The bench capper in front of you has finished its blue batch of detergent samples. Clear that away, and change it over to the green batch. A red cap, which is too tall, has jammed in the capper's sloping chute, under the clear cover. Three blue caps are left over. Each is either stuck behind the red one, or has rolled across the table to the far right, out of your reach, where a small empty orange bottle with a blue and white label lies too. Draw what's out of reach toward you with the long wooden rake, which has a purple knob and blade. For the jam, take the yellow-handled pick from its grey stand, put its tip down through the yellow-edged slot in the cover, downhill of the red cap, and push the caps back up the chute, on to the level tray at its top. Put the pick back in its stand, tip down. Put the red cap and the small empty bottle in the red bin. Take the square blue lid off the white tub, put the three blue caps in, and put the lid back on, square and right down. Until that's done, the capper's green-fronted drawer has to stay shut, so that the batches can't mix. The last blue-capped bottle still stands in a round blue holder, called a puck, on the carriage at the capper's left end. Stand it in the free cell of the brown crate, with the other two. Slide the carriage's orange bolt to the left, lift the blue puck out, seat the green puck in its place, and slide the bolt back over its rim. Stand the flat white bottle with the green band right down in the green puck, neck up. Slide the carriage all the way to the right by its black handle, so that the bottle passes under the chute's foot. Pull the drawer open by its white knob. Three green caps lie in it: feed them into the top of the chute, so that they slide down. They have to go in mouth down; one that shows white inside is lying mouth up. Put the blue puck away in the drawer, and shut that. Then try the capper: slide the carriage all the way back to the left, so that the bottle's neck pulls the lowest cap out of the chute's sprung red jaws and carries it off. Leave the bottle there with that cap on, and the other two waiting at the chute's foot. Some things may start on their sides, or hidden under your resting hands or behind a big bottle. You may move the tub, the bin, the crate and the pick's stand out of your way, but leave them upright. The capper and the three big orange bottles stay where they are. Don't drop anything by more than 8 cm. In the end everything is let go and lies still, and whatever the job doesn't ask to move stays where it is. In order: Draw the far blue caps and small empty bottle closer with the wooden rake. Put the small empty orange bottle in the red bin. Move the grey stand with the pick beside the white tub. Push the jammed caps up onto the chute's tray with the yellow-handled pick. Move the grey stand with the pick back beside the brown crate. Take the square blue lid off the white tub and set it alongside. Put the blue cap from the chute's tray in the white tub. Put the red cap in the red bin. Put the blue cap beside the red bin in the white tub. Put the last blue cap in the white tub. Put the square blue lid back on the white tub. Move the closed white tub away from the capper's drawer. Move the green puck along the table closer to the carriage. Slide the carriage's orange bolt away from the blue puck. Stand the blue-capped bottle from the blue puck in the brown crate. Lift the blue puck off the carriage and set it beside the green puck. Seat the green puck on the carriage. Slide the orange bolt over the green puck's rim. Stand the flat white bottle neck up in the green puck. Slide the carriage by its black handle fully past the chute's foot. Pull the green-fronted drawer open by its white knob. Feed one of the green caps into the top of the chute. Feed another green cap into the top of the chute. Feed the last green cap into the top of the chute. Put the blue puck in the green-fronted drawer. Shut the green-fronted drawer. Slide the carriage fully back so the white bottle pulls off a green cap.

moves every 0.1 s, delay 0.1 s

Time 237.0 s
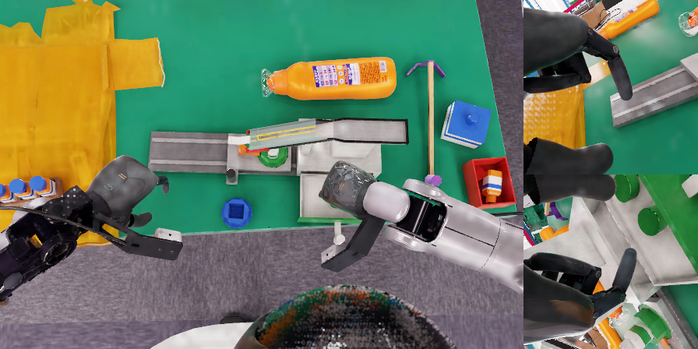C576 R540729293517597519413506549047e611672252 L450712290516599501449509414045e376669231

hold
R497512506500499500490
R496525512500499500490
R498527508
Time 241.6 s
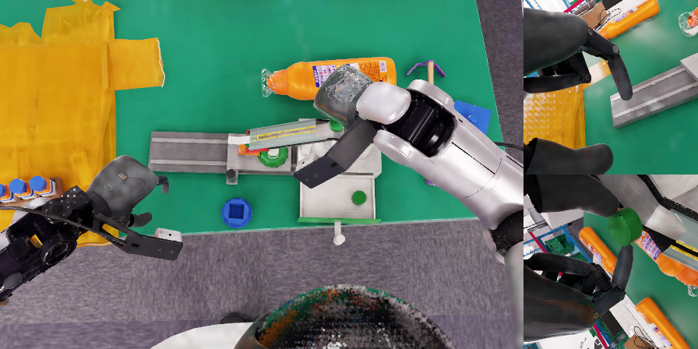C576 R533692322520597514428505569028e596661271 L450712290516599501449509414045e376669231

R493516497
R491508499
R494502500e497496504
R498501500e501496503
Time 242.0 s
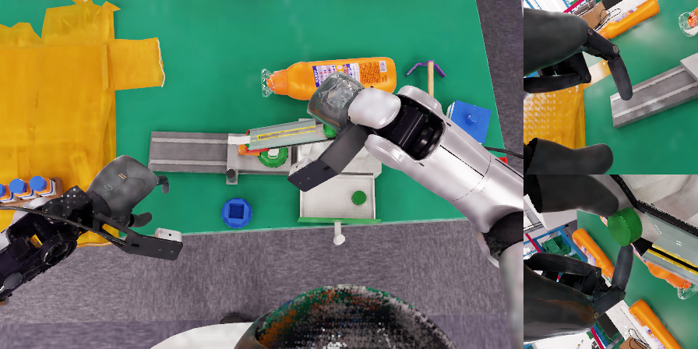C576 R530697321519597512427505569028e594663271 L450712290516599501449509414045e376669231

hold
hold
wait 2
R500499500500500500516
R500499500500500500516
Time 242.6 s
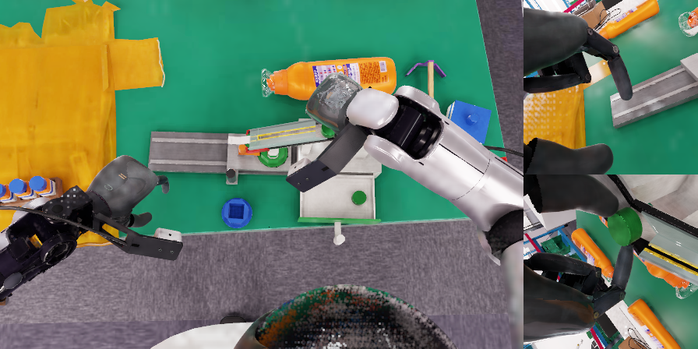C576 R530697322519597512427505569029e594662271 L450712290516599501449509414045e376669231

R499497500500500500507
R499496499
R498486499
R498477500e502485508
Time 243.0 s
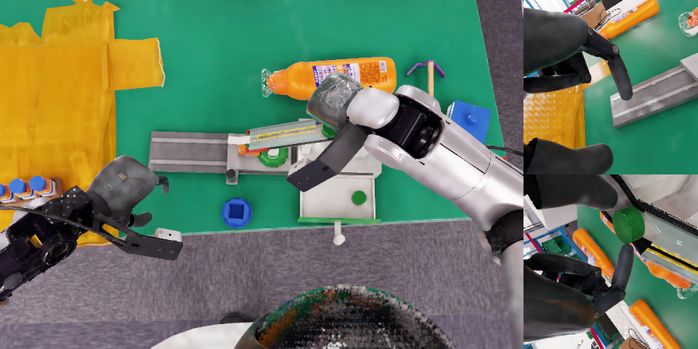C576 R530695321520597512428506569035e595662271 L450712290516599501449509414045e376669231

R515483481500501501500e520495494
R535494462499503500500
R543503452497504500506
R541503451497503500506
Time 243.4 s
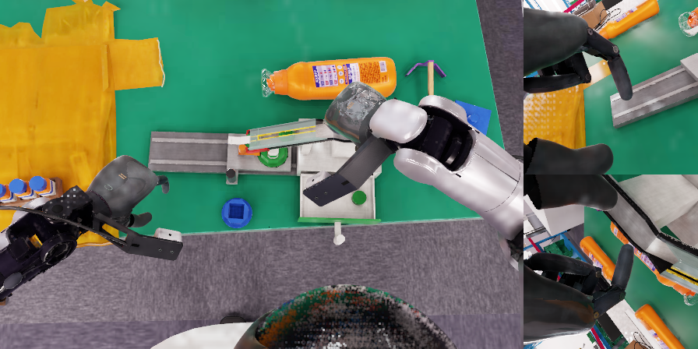C576 R539690312519598511429506570036e604662266 L450712290516599501449509414045e376669231

R541503451498503500506e542505459
R541503451498504501500e547494457
R537509459497504500505
R530515467497504499500
